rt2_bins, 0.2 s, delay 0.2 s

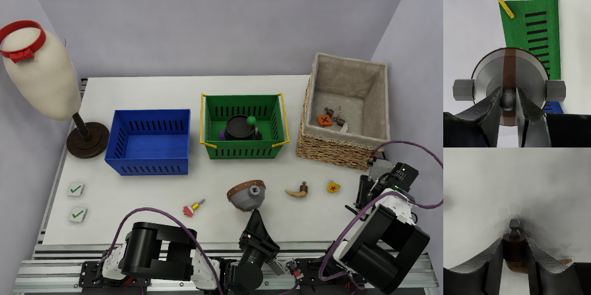R 203 -446 21, 50 -12 -86, -21 -98 1, 24. L 127 -96 116, 88 -48 -6, 2 15 -99, 15. Camera -162 3 941, 53 0 -85, -1 -100 0

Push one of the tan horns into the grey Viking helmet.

0 127 129 139 129 129 128 255 128 128 128 128 128 128 255
